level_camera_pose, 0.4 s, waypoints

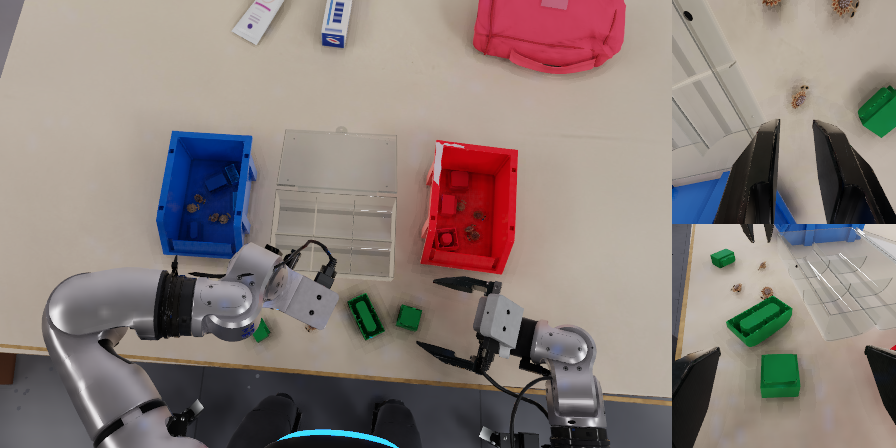R 131 699 96, -90 31 30, 31 -2 95, 82. L -80 716 132, 5 99 9, -44 10 -89, 19. Camera 767, 0 95 30, 100 0 0
R533675274410531530531498595082 L480679283505599509456510411019

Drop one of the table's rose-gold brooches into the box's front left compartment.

L480682283500599511446509417020
